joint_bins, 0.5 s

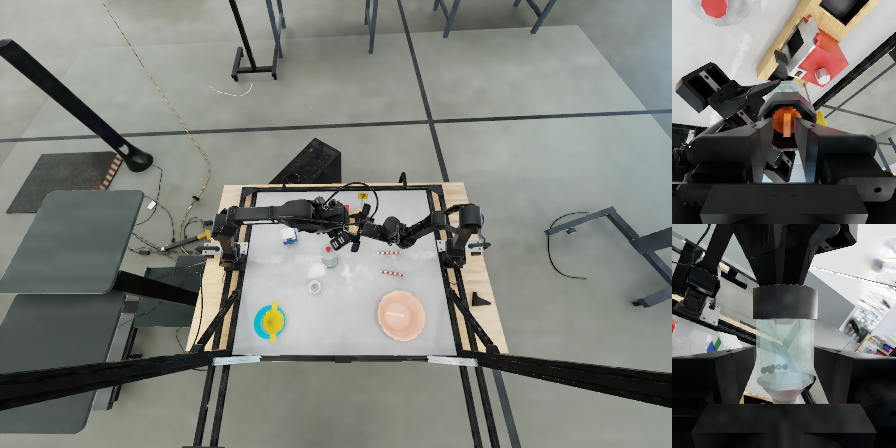R joints -9 103 34 73 7 148, 98 -2 196, 29 96 6, 81 -28 52, 48. L joints 2 110 110 -67 -23 -24, 74 18 239, 39 -37 -84, 84 53 16, 18. Camera -295 0 1026, 42 2 -91, 0 -100 -3

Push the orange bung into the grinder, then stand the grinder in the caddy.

128 128 127 130 127 128 20 123 131 158 99 126 123 60
